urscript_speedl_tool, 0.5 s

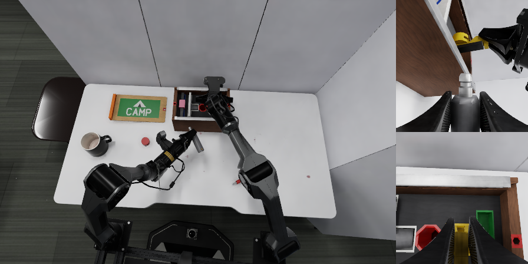R 67 826 494, 3 79 61, 100 -2 -3, 12. L -23 851 337, 65 16 74, 25 -97 0, 25. Camera 996, 0 93 38, 100 0 0

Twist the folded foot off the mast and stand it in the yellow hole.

speedl(in_tool([-0.023, 0.000, 0.023, 0.00, -0.02, -0.03]), a=5) # right
rq_move(255) # right
speedl(in_tool([0.000, 0.000, 0.000, 0.00, 0.00, 0.00]), a=5) # left
rq_move(254) # left
